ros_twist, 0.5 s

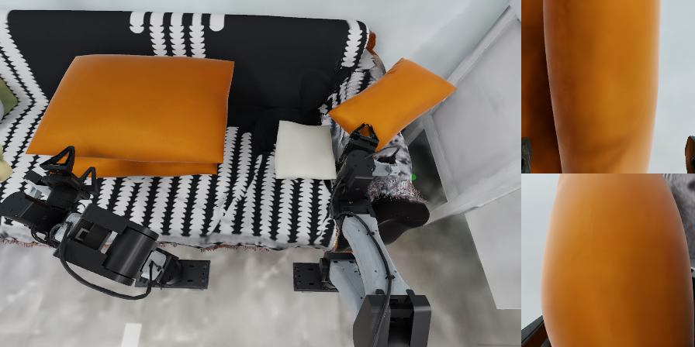R 338 -293 257, 92 -39 -7, -7 0 -100, 66. L 253 465 215, 100 -4 -7, 7 1 100, 97. Camera -93 -15 849, 46 -1 -89, 2 -100 2

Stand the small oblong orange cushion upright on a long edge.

right_twist: {linear: {x: 0.000, y: -0.002, z: -0.003}, angular: {x: 0.00, y: 0.01, z: -0.02}}
right_gripper: {position: 0.026}
left_twist: {linear: {x: 0.000, y: 0.000, z: 0.000}, angular: {x: 0.00, y: 0.00, z: 0.00}}
left_gripper: {position: 0.098}
